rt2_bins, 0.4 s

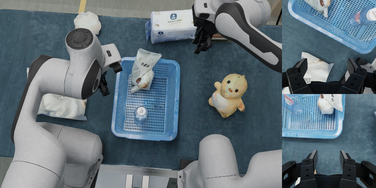R 465 -126 262, -29 22 -93, 95 17 -26, 40. L 243 190 284, 0 -4 -100, -81 -58 3, 70. Camera -67 -15 1288, 28 5 -96, 20 -98 0

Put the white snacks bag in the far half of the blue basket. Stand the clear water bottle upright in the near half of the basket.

0 128 128 128 128 128 128 136 128 128 128 129 128 127 46
